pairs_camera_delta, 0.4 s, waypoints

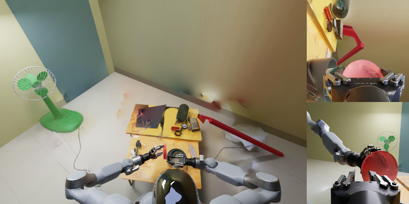R 106 412 1169, -99 -8 15, 16 -71 68, 35. L 80 355 1226, 90 -33 27, -3 -69 -72, 96. Camera 1321, -3 -70 -72

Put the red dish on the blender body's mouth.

R: position x=-9 y=-1 z=+0 rotation rx=+0.0 ry=-0.3 rz=+0.4 grip=-1 | L: position x=+0 y=+0 z=+0 rotation rx=+0.0 ry=-0.1 rz=+0.1 grip=-41
